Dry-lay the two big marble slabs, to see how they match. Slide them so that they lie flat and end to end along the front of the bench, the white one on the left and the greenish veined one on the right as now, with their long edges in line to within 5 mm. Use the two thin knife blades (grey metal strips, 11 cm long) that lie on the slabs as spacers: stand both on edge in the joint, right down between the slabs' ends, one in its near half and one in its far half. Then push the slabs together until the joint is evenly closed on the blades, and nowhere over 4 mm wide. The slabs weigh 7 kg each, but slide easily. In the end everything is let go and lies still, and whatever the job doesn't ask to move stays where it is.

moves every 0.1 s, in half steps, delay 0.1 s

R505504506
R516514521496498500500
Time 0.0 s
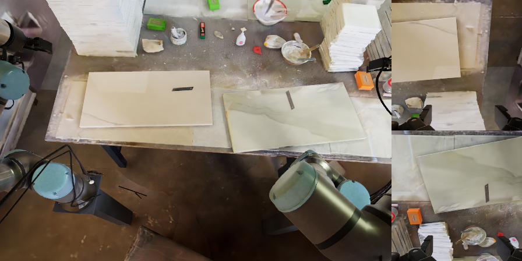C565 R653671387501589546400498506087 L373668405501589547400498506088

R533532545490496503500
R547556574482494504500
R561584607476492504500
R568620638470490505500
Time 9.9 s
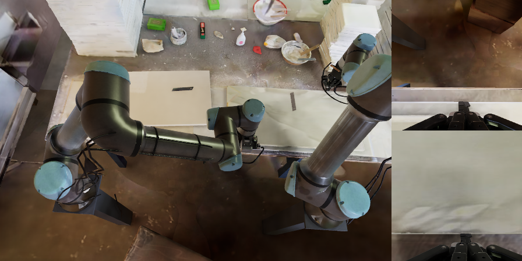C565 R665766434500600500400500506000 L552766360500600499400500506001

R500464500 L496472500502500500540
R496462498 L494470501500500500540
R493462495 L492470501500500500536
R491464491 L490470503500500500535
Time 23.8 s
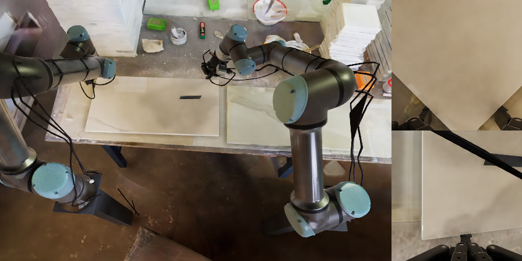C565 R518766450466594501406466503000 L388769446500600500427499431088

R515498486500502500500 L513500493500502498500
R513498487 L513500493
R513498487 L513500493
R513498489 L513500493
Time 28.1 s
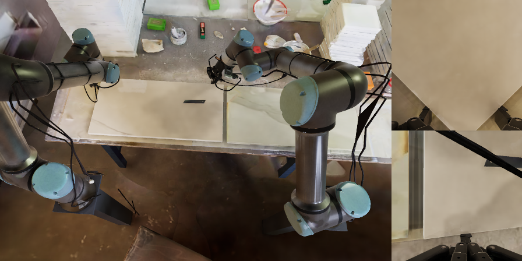C565 R524766443466594502406466505000 L393769443500600500426500433088

R505500493 L509498487
R503500494 L509500489
R504500496 L507500491
R502498500 L502498496
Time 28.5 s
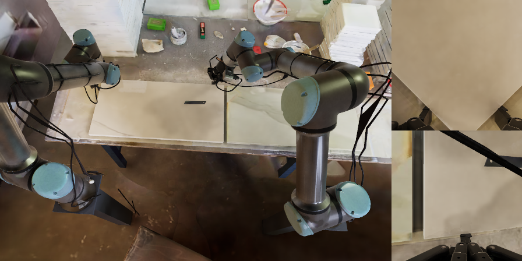C565 R525766442466594502406466505000 L394769441500600500426500433088

R500498504 L498498502
R501492506 L498490502
R501486506 L496480504
R499480508 L496474504
R499476506 L496468504
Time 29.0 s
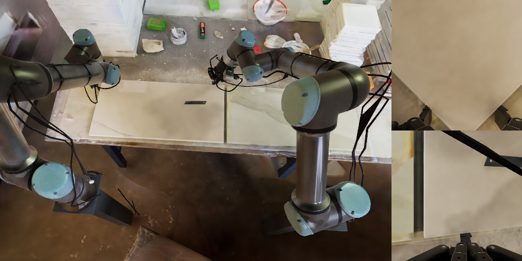C565 R525765442466594502406466505000 L394768441500600500426500433088

R498474504500500500514 L498466502
R498472504500500500505 L498464502
R500472502500500500516 L502464498500500498471
R500472502500500500516 L504466496500500498471
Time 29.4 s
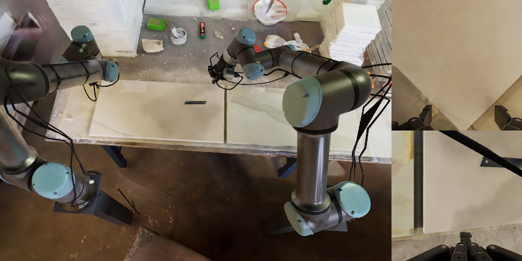C565 R525762443466594501406466505010 L394764442500600500426500433088

R500472500500500500516 L507466493500500500460
R500472500502500500518 L509468491500500500460
R498478500502500500513 L507476491500500500460
R498486500502500500510 L505482493500500500467
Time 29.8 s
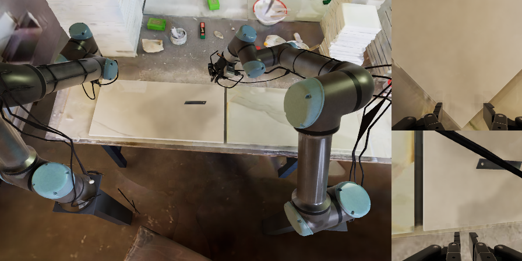C565 R525759443466594502406466505023 L395760441500600499426500433052

R498492500 L504490496500500500477
R498496500 L502494498500500500481
L502496500500500500488
hold
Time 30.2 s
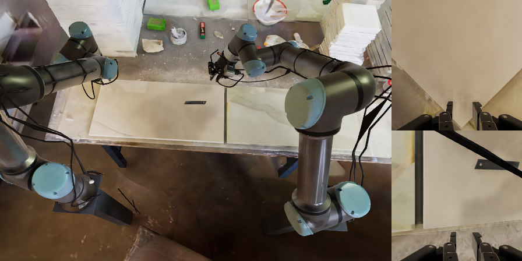C565 R525758443466594502406466505026 L395759440500600499426500433028

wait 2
R501496492498500502500
R509492471499500510500
R522484440498500522500
R537474402499502534500
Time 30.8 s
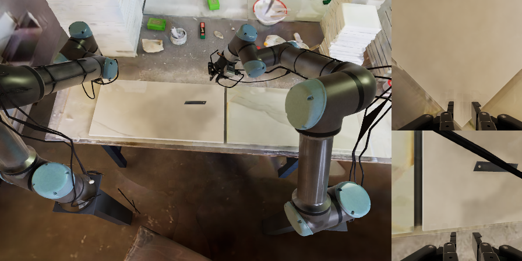C565 R525758441465594502406465505026 L395759440500600499426500433029

R545464365500502544500
R550456334501502552500
R548450316503502556500
R544448313505502556500
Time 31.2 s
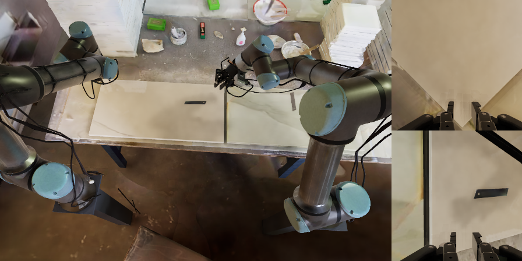C565 R530754427450586502414450505026 L395759440500600499426500433029

R535452328507502550500
R525462363506500538500
R517474408505500526500
R511486445501500514500
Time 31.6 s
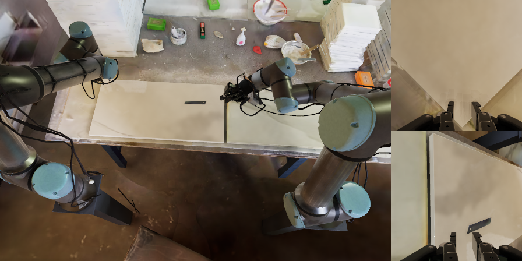C565 R534748406433574504426433505026 L395759440500600499426500433029

R505492471501500508500
R503498488
R502500496
hold
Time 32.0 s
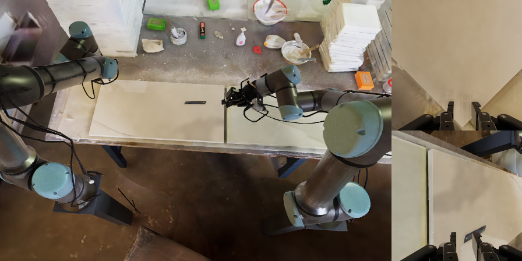C565 R535746401430571504429430504026 L395759440500600499426500433029

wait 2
L504500500
L514500501500496500500
L532500501500492500500
L555498503500486500500
L579498504500480500500
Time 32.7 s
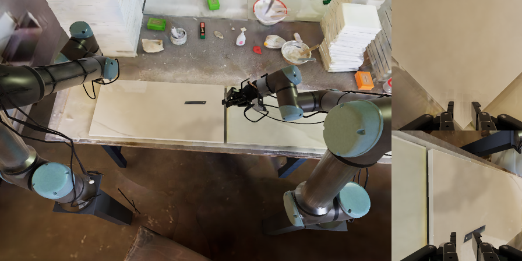C565 R535746401429571504429429504026 L397759440500600500427500432029

L601498504500474500500
L623498502500470500500
L642496498500466500500
L660496490500462500500
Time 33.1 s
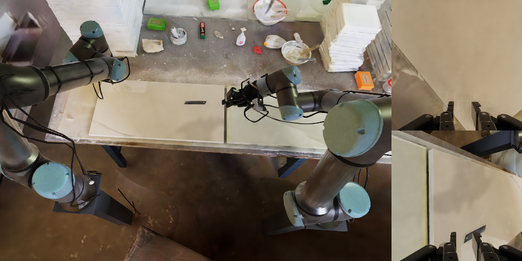C565 R535747401429571504429429504026 L408758441500600500434500425029

L673496483500458500500
L684496474500456500500
L692494465500454500500
L697494457500452500500
